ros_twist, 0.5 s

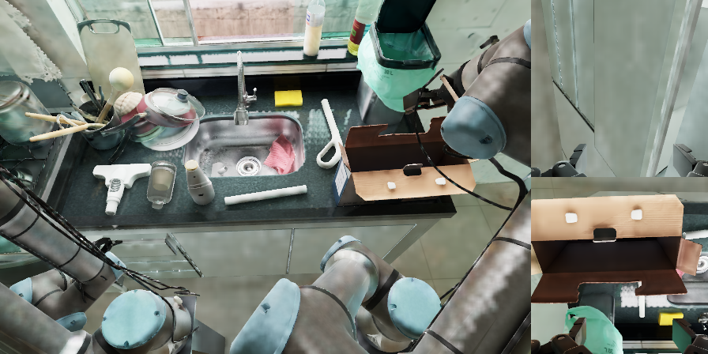R 369 -351 419, 48 1 -88, 0 100 1, 88. L 243 506 -101, 57 -42 -71, 80 7 60, 87. Camera -101 5 917, 53 0 -85, -3 -100 -2

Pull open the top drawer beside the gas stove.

right_twist: {linear: {x: 0.000, y: 0.000, z: 0.000}, angular: {x: 0.00, y: 0.00, z: 0.00}}
right_gripper: {position: 0.088}
left_twist: {linear: {x: 0.006, y: 0.003, z: -0.007}, angular: {x: 0.03, y: -0.04, z: -0.04}}
left_gripper: {position: 0.087}
